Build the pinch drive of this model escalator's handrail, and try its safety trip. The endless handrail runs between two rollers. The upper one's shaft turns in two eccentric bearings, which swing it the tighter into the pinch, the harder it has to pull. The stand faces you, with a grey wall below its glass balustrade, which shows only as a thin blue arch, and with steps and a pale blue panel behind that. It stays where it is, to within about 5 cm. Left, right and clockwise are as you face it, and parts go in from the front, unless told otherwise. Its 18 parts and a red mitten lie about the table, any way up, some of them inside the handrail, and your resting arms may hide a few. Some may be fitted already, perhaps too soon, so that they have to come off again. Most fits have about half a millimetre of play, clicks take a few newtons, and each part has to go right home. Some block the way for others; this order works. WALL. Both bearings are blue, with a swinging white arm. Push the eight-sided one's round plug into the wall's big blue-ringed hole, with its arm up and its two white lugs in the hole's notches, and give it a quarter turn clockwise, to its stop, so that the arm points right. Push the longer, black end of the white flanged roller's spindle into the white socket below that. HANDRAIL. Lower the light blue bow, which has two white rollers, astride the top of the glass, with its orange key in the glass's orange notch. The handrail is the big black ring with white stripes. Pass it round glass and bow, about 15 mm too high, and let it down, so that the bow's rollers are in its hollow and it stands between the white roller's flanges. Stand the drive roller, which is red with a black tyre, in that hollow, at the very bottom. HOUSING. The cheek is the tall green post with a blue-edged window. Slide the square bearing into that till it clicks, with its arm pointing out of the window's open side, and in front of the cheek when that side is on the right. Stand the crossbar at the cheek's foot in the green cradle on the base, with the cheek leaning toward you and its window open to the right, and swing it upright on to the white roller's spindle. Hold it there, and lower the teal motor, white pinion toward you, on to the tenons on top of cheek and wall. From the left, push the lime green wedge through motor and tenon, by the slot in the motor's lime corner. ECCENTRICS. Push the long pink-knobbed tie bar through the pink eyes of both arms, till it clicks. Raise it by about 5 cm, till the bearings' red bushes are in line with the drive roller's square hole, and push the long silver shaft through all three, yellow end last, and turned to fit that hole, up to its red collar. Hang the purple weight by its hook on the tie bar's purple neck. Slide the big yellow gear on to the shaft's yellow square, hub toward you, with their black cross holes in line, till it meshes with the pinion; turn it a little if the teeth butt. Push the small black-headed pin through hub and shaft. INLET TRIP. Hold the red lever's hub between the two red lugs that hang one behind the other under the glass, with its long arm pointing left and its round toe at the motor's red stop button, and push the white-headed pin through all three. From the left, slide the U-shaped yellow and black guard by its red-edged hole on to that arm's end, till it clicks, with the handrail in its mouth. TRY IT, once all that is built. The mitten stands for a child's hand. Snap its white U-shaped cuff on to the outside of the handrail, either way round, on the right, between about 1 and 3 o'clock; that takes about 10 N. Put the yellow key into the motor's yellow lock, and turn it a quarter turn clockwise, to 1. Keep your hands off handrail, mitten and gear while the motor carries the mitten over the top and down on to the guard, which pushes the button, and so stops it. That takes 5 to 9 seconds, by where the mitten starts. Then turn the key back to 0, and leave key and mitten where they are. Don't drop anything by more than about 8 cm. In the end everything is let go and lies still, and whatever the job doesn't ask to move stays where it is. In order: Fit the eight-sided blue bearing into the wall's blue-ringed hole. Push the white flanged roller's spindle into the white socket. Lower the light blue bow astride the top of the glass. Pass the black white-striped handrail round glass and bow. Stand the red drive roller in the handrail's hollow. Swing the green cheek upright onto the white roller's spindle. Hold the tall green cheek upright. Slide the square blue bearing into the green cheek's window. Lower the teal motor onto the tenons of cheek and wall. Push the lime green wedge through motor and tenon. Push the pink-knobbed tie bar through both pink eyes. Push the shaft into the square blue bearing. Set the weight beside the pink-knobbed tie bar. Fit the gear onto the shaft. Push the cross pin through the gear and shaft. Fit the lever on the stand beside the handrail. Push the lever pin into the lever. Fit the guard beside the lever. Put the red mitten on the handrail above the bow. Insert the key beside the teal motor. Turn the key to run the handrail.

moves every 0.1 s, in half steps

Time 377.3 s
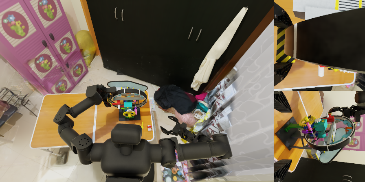C558 R557801362427526563565500576105e620716292 L445805405526597501505500400074e382750339

L519496497
L519496497
L519496497
L519496497
L519496497
L519496497
L519496497
L519496497
L519496497
L514496498500504498516
L508498499500502498516
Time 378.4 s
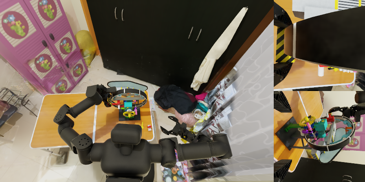C558 R557801362427526563565500576105e620716292 L446805405526596501504500400079e382750339

L504498501500500498514
L489500504500496502506
L492502501
L496500501
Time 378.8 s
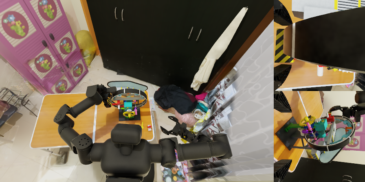C558 R557801362427526563565500576105e620716292 L446805405526597501505500400089e382750339

hold
hold
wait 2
R498508502500496498460 L498494500
R496516501499494496460 L496488499
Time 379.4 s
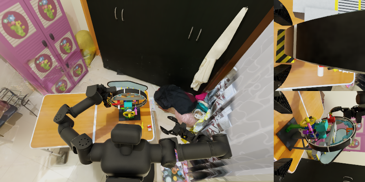C558 R557802362426527561564500577092e620718292 L445804405526597501505500400089e382749339

R493544509496482489460 L492470501
R488570512495472483460 L488454500
R488588526495468477474 L486450498503498496516
R484598528496462475484 L487452494505498493516
